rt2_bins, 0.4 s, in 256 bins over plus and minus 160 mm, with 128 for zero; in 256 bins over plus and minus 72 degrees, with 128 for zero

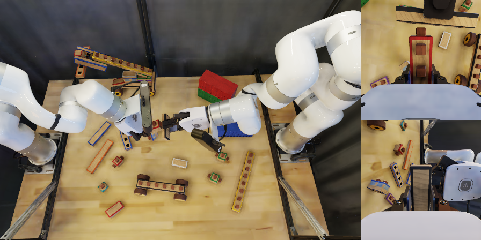R -1 -19 228, 0 91 -42, 0 42 91, 31. L 10 69 184, 1 -40 -92, -100 -8 3, 31. Camera -350 -63 988, 44 0 -90, -4 -100 -2

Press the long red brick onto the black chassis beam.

0 129 130 128 128 128 128 200 123 130 128 126 126 122 199
